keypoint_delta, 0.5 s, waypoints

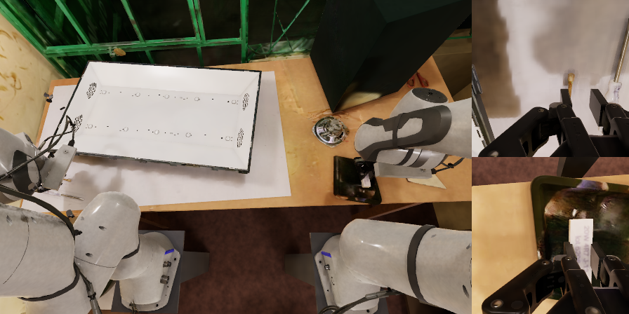R 402 794 247, -2 97 -24, -100 0 6, 22. L -642 788 248, -18 98 3, -18 -1 -98, 28. Camera 833, -4 93 38, 100 4 0

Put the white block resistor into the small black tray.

R499514501479500501523500499 L496532504503500507501499498
